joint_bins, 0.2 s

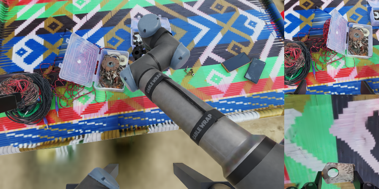R joints -52 -124 -83 -70 78 -54, 632 -53 76, 4 -24 -97, 100 4 3, 53. L joints -44 -53 -110 -85 71 42, 372 373 423, 48 2 -88, 0 -100 -2, 88. Camera 277 49 743, 29 -1 -96, -1 -100 1

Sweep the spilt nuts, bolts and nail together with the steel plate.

141 121 140 128 140 139 102 128 128 128 128 128 128 255
